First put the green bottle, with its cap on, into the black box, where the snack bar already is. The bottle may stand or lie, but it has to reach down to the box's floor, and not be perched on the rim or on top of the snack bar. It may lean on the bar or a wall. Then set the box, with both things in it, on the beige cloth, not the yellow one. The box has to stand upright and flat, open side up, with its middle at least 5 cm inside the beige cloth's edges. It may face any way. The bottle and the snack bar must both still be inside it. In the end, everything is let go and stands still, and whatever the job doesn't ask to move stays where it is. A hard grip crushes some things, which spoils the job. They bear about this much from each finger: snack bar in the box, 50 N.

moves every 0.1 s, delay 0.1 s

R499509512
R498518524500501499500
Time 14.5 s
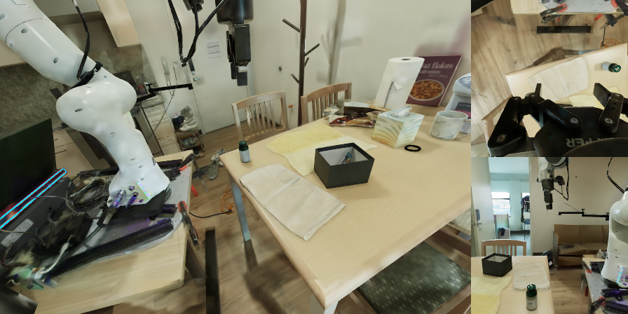C532 R498524365490600498483500599088e386441379

R497526536
R498522532
R497523534501502497500
R497524535501503497500
R496527540502503496500
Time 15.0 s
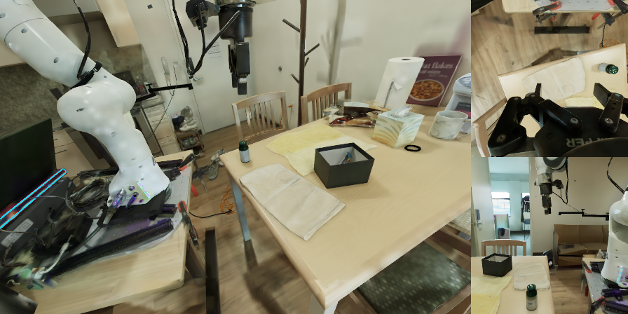C532 R497532374490599498483501599088e387441379

R496521532501503497500
R496521533501503497500
R496522535501503497500
R496525540501503496500
R496521532501502497500
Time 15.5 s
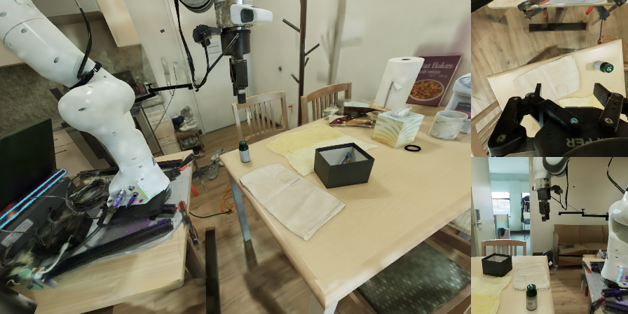C532 R496540386491600498485501599088e387441380

R496522533501503497500
R497524534502503497500
R498528539502503497500
R498523531501503498500
R498525532501503498500
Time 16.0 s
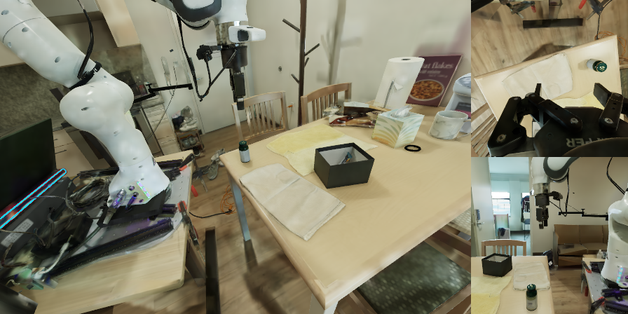C532 R495549398494600499487500599088e388441381

R498526534501503498500
R498530539502503498500
R498524531501502498500
R497525531501503498500
R498527533501503498500
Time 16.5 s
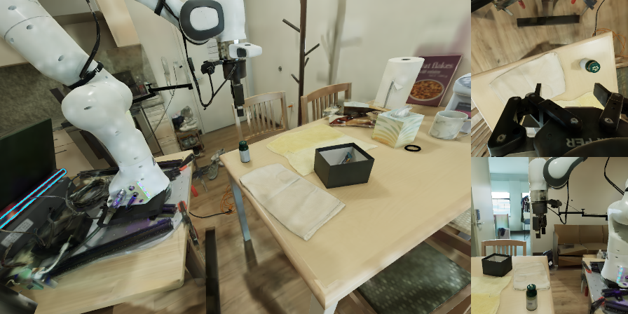C532 R494558409495600499488501599088e393440383

R497531537502503498500
R497525530502503498500
R497527530501503498500
R498529531501503498500
R497533536501503498500
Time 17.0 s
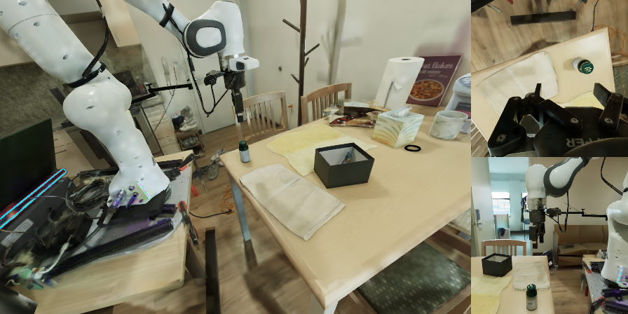C532 R493567420497600499490501600088e399440385

R497527529502503499500
R497529529502503499500
R498532528502503498500
R498534530501503498500
R497529526
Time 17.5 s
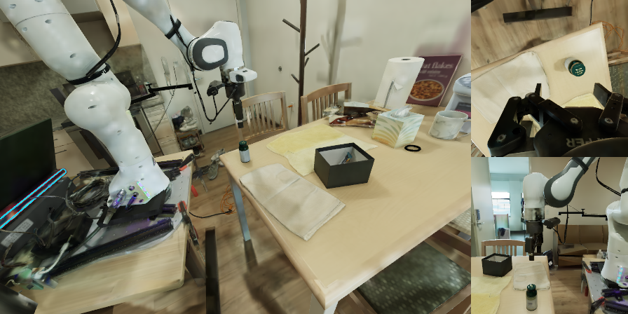C532 R493578430499600500492500600088e408441389

R498528521
R501524517
R503521514
R504519513
R504516512
